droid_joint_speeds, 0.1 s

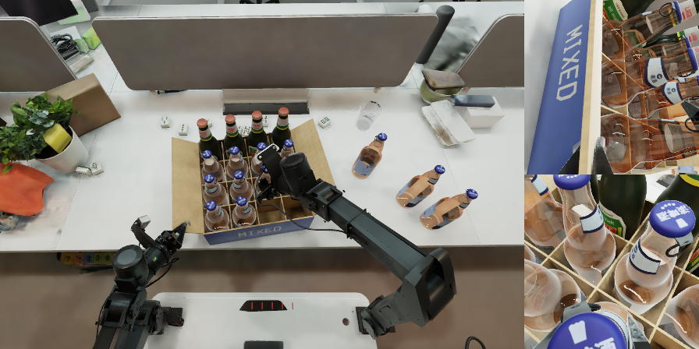R joints 37 95 73 -17 -4 -4, 380 -7 190, 57 52 -63, 68 -74 0, 41. L joints -6 19 14 -15 17 -55, 234 226 154, 84 -40 -37, 9 -56 82, 4. Camera -8 2 896, 48 0 -87, 0 -100 0

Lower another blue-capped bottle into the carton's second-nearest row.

[0.00, 0.00, -0.01, 0.02, 0.00, 0.00, 1.00, 0.00, 0.00, 0.00, 0.00, 0.00, 0.00, 1.00]
